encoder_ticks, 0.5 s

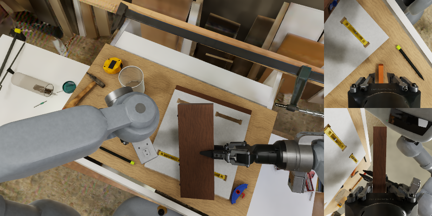R joints -96 -56 46 104 -49 29 79, 329 -31 533, -33 92 -22, -55 0 83, 28. L joints 70 69 -58 -120 -61 4 69, 312 168 440, 11 10 -99, -78 62 -2, 30. Camera 167 18 1161, 34 15 -93, 42 -91 0
955,1414,2576,3236,1494,2375,2941,28,2847,2838,1390,682,1358,2094,2834,30

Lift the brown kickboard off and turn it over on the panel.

784,1532,2644,3236,1501,2349,2949,0,2847,2838,1390,682,1358,2094,2834,31
